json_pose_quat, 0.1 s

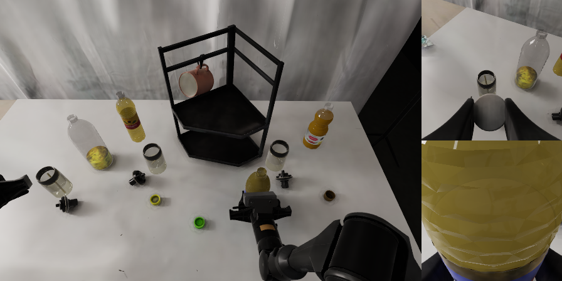R 314 -97 62, 91 8 -40, 9 -100 1, 64. L 186 424 336, 71 43 -55, 50 -86 -3, 29. Camera 2 1 717, 62 5 -79, 5 -100 -3
{"right": {"position": [0.314, -0.097, 0.062], "rotation": [0.023, -0.835, -0.041, -0.549], "gripper": 0.064}, "left": {"position": [0.186, 0.424, 0.336], "rotation": [0.135, -0.852, -0.224, -0.453], "gripper": 0.029}}

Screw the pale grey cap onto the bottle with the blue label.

{"right": {"position": [0.314, -0.093, 0.067], "rotation": [0.034, -0.830, -0.044, -0.555], "gripper": 0.024}, "left": {"position": [0.185, 0.436, 0.331], "rotation": [0.136, -0.846, -0.241, -0.457], "gripper": 0.026}}
